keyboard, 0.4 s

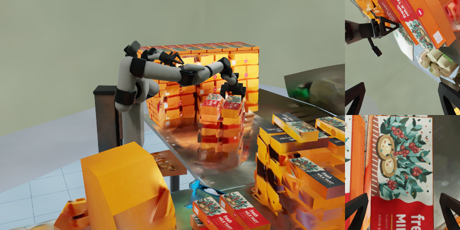R 340 631 2005, 15 87 47, 96 -2 -27, 90. L 46 487 2138, 84 47 -26, -19 72 67, 89. Base. Camera 1009, 0 34 94, 100 0 0

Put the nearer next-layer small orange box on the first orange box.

R> a13 r16 s38 k3 q3 l1 L> x1
